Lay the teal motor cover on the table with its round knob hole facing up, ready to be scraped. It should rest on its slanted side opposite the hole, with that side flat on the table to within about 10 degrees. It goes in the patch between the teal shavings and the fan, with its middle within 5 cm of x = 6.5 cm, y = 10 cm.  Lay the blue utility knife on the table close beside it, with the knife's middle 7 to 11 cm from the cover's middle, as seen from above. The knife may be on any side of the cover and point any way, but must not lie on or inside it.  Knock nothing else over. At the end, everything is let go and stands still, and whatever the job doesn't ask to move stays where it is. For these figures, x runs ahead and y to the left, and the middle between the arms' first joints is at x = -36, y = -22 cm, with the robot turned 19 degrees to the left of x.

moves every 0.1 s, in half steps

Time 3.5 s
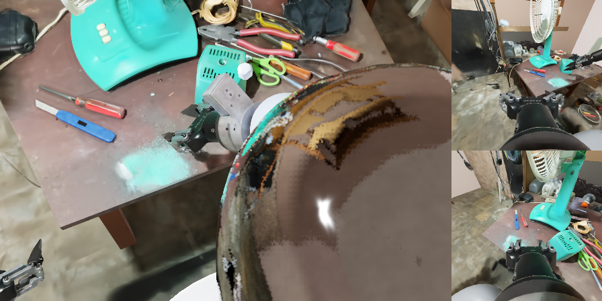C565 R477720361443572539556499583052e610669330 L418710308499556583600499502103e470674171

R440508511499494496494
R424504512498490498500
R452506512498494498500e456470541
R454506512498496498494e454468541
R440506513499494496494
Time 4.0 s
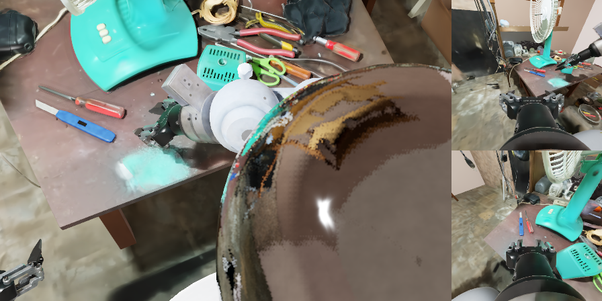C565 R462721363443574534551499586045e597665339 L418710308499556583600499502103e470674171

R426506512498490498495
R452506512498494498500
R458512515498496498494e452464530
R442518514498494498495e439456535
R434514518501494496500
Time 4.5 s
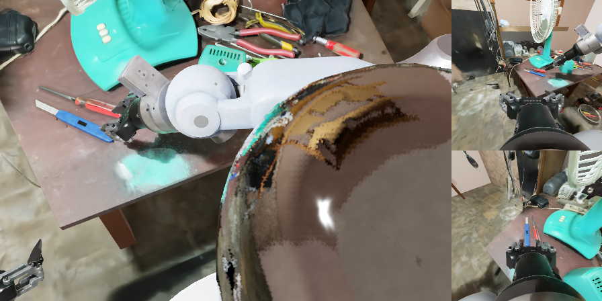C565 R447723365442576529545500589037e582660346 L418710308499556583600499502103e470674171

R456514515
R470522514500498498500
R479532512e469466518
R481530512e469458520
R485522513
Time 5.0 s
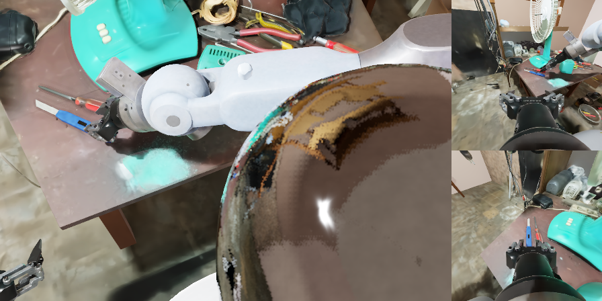C565 R439729367442576528543500590037e573655349 L418710308499556583600499502103e470674171

R488518510
R488516506e479472512
R491514504e480464514
R492508506
R493508505
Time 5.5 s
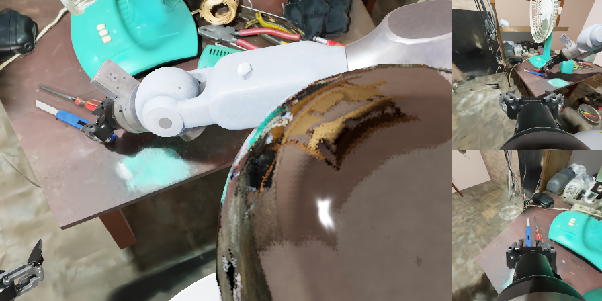C565 R437732368442576529544499590037e568650351 L418710308499556583600499502103e470674171

R491510502498498500500
R491510502e484478507
R497508505e486478507
R499500506
hold
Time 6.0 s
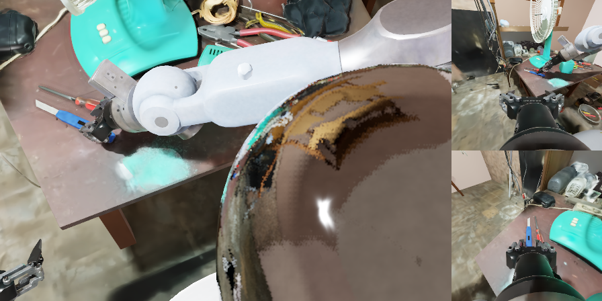C565 R436734369442577527543500590037e566648351 L418710308499556583600499502103e470674171

hold
hold
R496504501
R493508503
R493510503
R495512503
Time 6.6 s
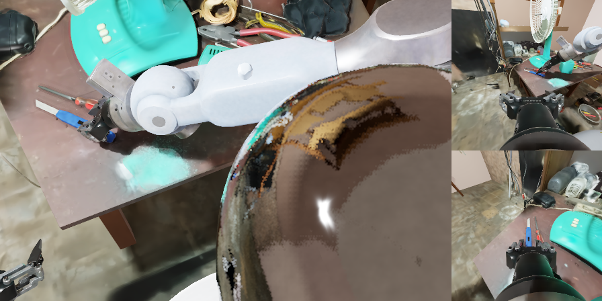C565 R435735370442577528543500590037e565648351 L418710308499556583600499502103e470674171

R494512501e487492501
R494512501e487490503
R493508505
R494510507
R495510505
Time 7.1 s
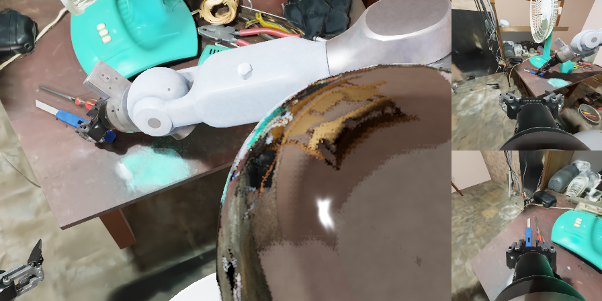C565 R433737370442577528543500590037e562647351 L418710308499556583600499502103e470674171

R495512503
R494512501
R494512501
R494512501
R493512503
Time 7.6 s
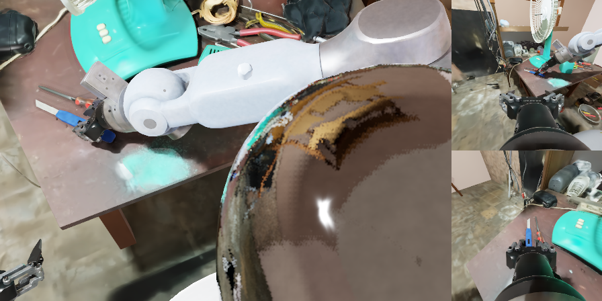C565 R431739371442576528543500590037e560648351 L418710308499556583600499502103e470674171

R500500500
R500500500
hold
hold
R502500500500500500463
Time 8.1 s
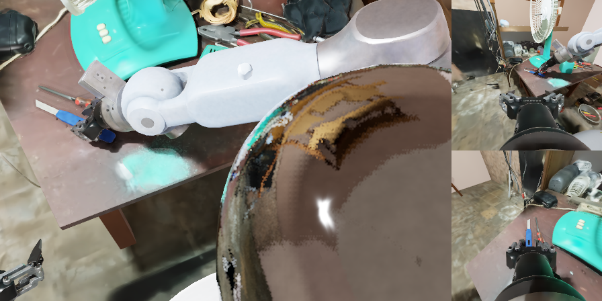C565 R431739371442576528543500590031e559648351 L418710308499556583600499502103e470674171

R502498500500500500463
R500498498500500500475
R500498498500500500480
R500498500500500500480
R500498500500500500480
hold
R500480490500502500490
R499464479502506500490
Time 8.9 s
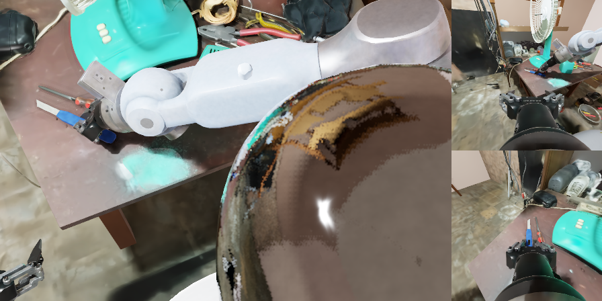C565 R431737370443577529544499590021e559648351 L418710308499556583600499502103e470674171

R494462454502510502490
R493476433500512502490
R492490437498508502490
R488496434498510502490
R493498439500514502490
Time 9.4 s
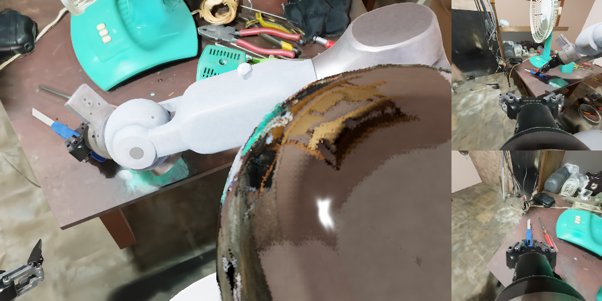C565 R431732359446576536555499584021e558652349 L418710308499556583600499502103e470674171

R490502434498508502490
R493508447498506502490e486542479
R494512464500508502490e491546477
R494516462498506502490
R494510470498504502490
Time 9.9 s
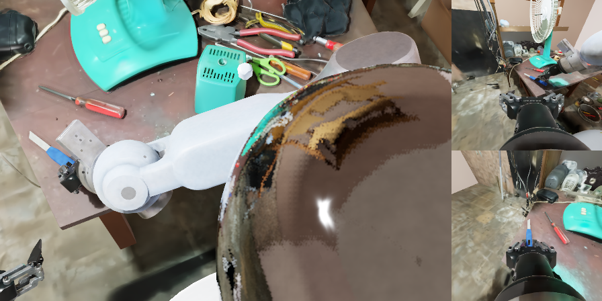C565 R429734348448576539560500580021e554660345 L418710308499556583600499502103e470674171

R498510483
R497512487e497528485
R498514491500502500490e498530483
R500516492
R497512493
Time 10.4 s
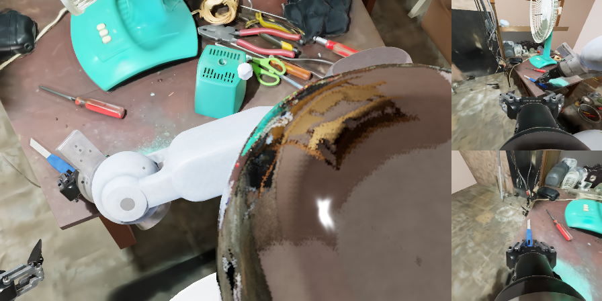C565 R429737346449576539561500579021e554665342 L418710308499556583600499502103e470674171

R497512493
R497512493
R499508496e500516490
R498504498e500514492
R500502498
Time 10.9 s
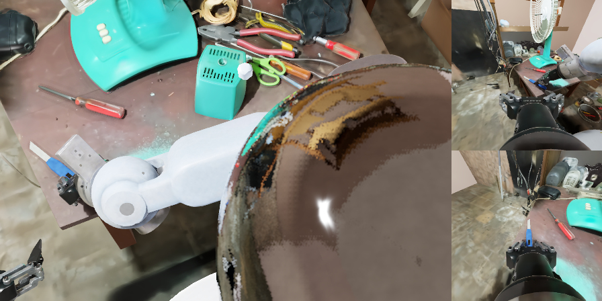C565 R429738345448576539561500579021e554667341 L418710308499556583600499502103e470674171

R500502500
hold
R500502500500502500519
R500502500500502500520
R500500500500502500517
R500500498500500500505
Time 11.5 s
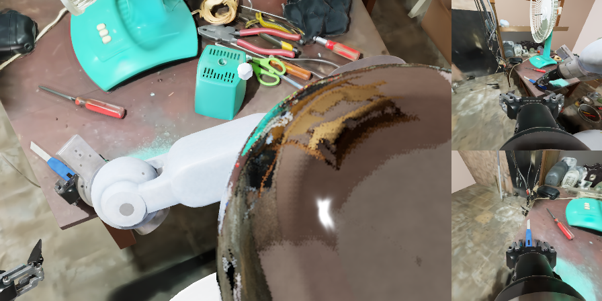C565 R429739345449576540561500579039e554667341 L418710308499556583600499502103e470674171

hold
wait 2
R503472497500496498500
R506446493500492498500
R520426511503480497511
R537428525504470493511
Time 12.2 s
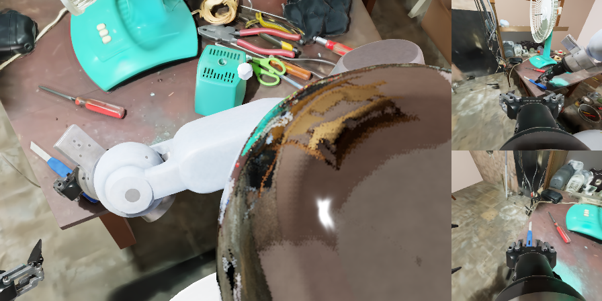C565 R432730344447578534553499585045e558660345 L418710308499556583600499502103e470674171

R549442540506466491516
R547456539506464491510
R552472542507464489514e549386538
R552476544507466487509e542376534
R552474551509466488514
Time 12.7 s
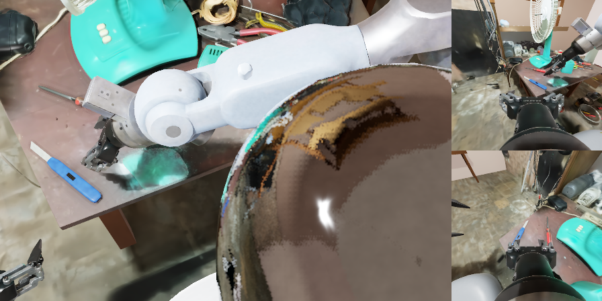C565 R443721352445582519521492597066e571636354 L418710308499556583600499502103e470674171

R555476549507466489510
R558480552507466489514e529394507
R556480551507466487509e514386501
R553478555507466487512
R553480555507468489508
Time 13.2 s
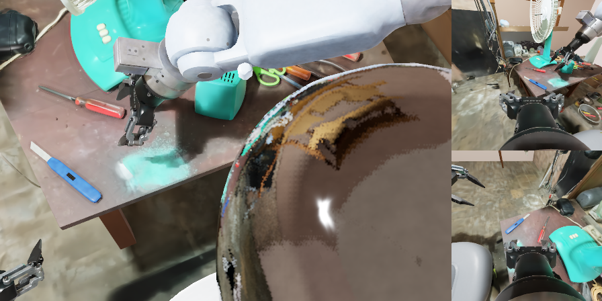C565 R456716361450586503487488598084e576614355 L418710308499556583600499502103e470674171

R554482553507468489511
R555484549507466489507e489422487
R552484551507466489509e484432488
R554486553507466487506
R550490550505468489507
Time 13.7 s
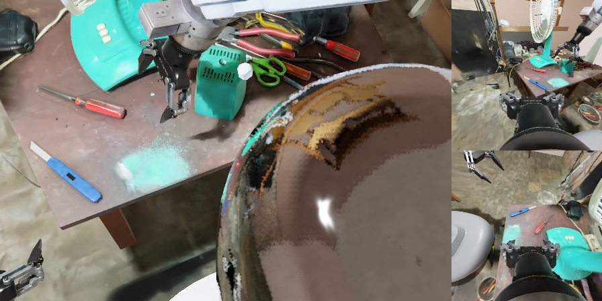C565 R469713370459591491455488588098e575601353 L418710308499556583600499502103e470674171

R548490550507468489500
R549492548507466489500
R549494546507466489500e494506501
R549496546507466489500e495514503
R544498541504466491500
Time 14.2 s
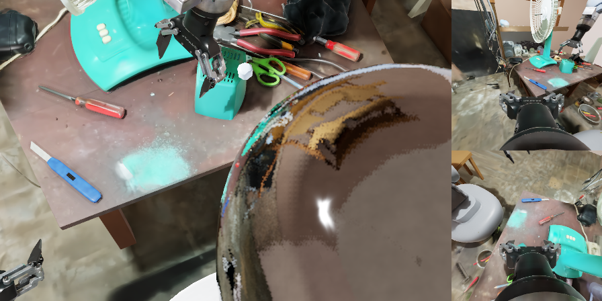C565 R482712379472595484427490568101e573600353 L418710308499556583600499502103e470674171

R546500543504466491500
R548502542505466489500
R531502527504482493500e497520505
R523502524503484495500e501522504
R526502520501480496500
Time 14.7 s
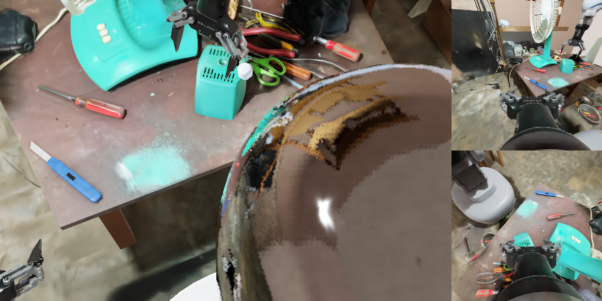C565 R491713386484597481412495548101e570602353 L418710308499556583600499502103e470674171

R529500527501480494500
R515500516501490496500
R513502513503492497500
R517502514503490497500
R515500514501490496500
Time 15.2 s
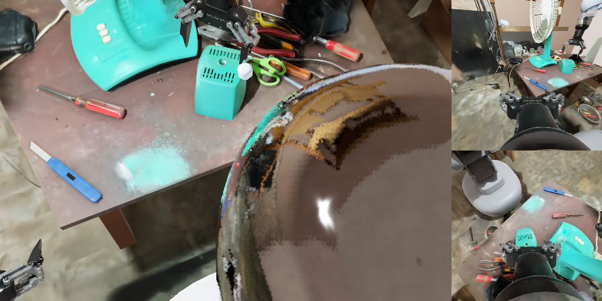C565 R495713390489597480407497538101e568604354 L418710308499556583600499502103e470674171

R514500511501492496500e500512502
R512502511501492496500e502512502
R506500508500492500500
R510500510502494498500
R510500508502494498500
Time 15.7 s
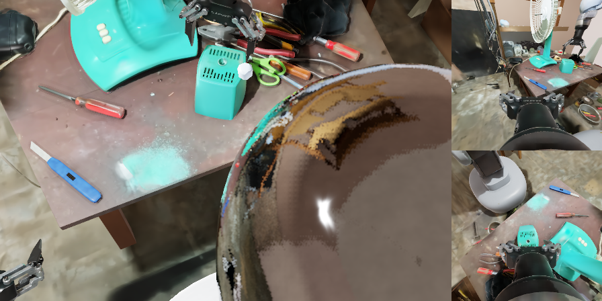C565 R498713392493598480405499531101e568605354 L418710308499556583600499502103e470674171

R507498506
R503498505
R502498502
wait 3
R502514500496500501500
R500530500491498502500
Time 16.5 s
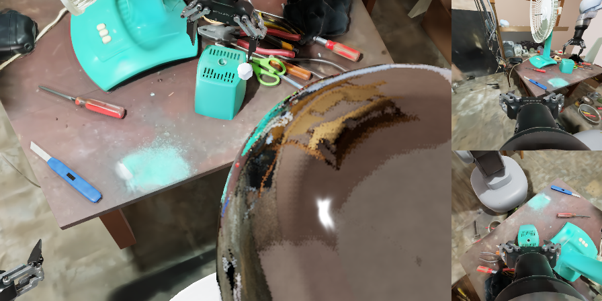C565 R499715392493597479404499529101e567607354 L418710308499556583600499502103e470674171

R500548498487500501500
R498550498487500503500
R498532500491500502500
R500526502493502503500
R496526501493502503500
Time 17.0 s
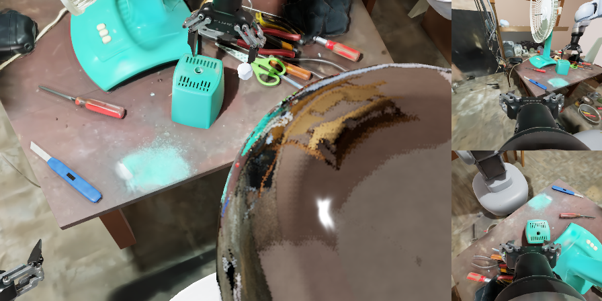C565 R498722392490595471404499529102e563616355 L418710308499556583600499502103e470674171

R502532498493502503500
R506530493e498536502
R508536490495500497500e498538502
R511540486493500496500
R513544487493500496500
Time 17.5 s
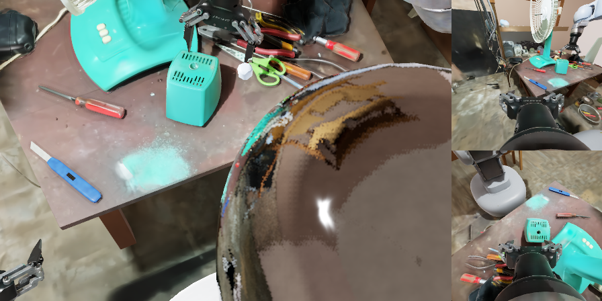C565 R496723394487594469405496529104e562621355 L418710308499556583600499502103e470674171

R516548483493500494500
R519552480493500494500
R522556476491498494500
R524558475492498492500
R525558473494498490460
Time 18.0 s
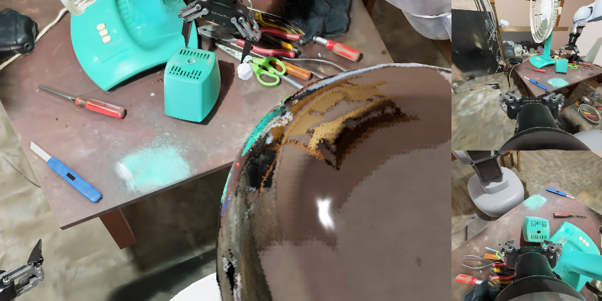C565 R495723396484593467405494530102e560623355 L418710308499556583600499502103e470674171

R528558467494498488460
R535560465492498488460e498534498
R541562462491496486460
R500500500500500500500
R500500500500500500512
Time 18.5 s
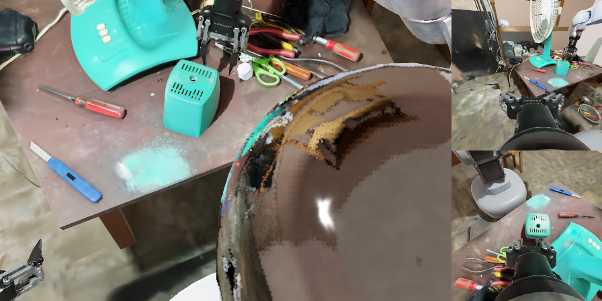C565 R495724395485593466405495530048e560625355 L418710308499556583600499502103e470674171

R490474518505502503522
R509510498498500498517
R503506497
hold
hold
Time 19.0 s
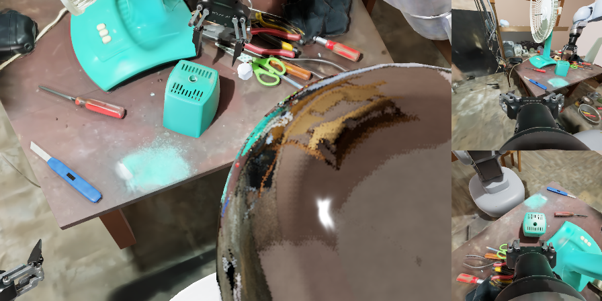C565 R495723396485593467405495530068e560622355 L418710308499556583600499502103e470674171

hold
R495484495502502498500
R494470492505504497500
R489454487508508494518
R488450481508510492518
R477466466506508493522
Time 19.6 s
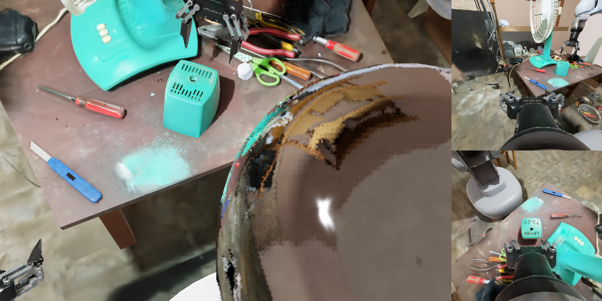C565 R492715393487595473407497536085e563614355 L418710308499556583600499502103e470674171

R476484462505506495513
R484496464503504495507
R494496480
R494498488502502498508
R490500488502502498508
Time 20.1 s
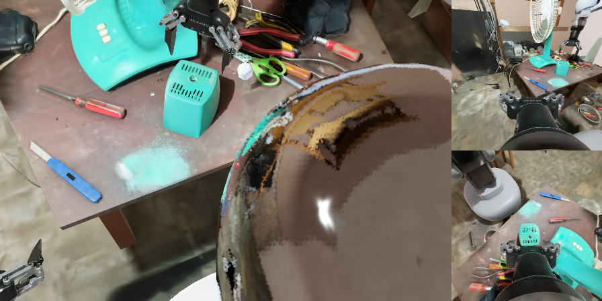C565 R488714386488596475408499539099e564610354 L418710308499556583600499502103e470674171

R491500484503502497506
R492500488
R492498488
R494498492
R494498492502502498500
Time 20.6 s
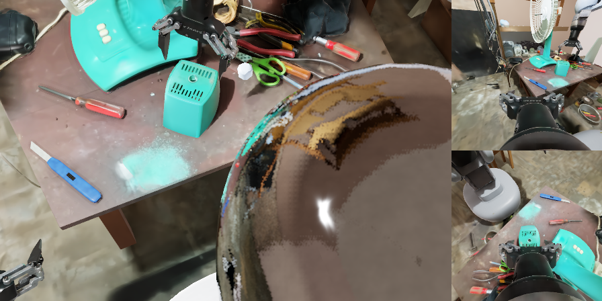C565 R486714383489597476408500540103e563608354 L418710308499556583600499502103e470674171

R494500490
R495500493
hold
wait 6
R500504500
R500510502
